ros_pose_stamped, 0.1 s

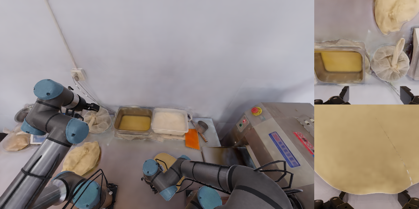R 107 -2 5, 0 0 -100, -84 -55 0, 88. L 369 360 419, 47 0 -88, 1 100 0, 88. Camera -122 -26 989, 70 0 -72, 3 -100 3
right_pose: {position: {x: 0.1068, y: -0.0015, z: 0.0050}, orientation: {x: -0.879, y: 0.477, z: 0.002, w: 0.000}}
right_gripper: {position: 0.0876}
left_pose: {position: {x: 0.3691, y: 0.3602, z: 0.4186}, orientation: {x: 0.004, y: 0.970, z: 0.000, w: 0.244}}
left_gripper: {position: 0.0875}

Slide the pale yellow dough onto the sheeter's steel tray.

right_pose: {position: {x: 0.1734, y: -0.0537, z: 0.0042}, orientation: {x: -0.805, y: 0.594, z: 0.002, w: 0.001}}
